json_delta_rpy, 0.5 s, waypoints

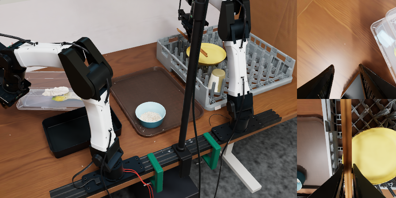R 409 -280 192, 13 1 -99, 3 -100 -1, 14. L 309 497 186, 37 32 -87, 66 -75 0, 41. Camera -550 377 811, 69 -32 -64, -42 -91 0

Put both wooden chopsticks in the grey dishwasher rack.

{"right": {"position": {"x": 30.5, "y": -72.9, "z": -32.7}, "rotation": {"roll": 1.8, "pitch": -2.5, "yaw": 0.6}, "grip": 0.09}, "left": {"position": {"x": 0.0, "y": 0.0, "z": -0.2}, "rotation": {"roll": 0.1, "pitch": 0.0, "yaw": 0.0}}}
